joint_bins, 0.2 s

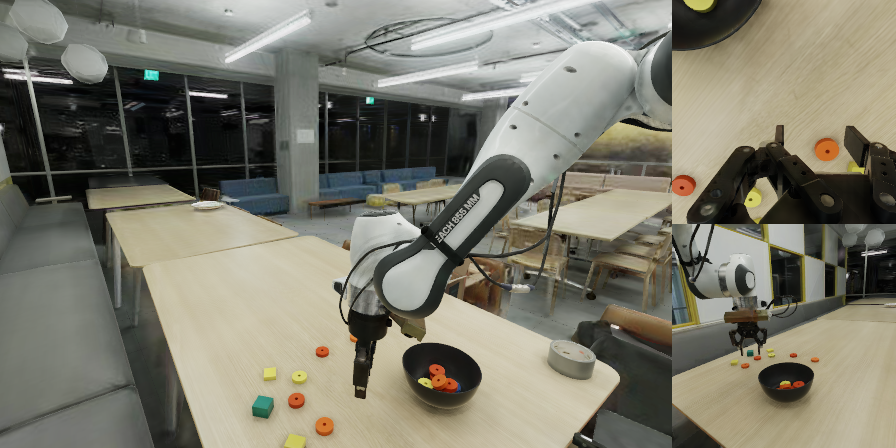R joints 1 21 13 -125 -6 149 -14, 551 149 88, 2 3 -100, -53 85 1, 59. Camera 200 578 550, 69 -69 -24, -71 -71 1

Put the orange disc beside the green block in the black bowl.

135 138 128 141 125 124 131 177
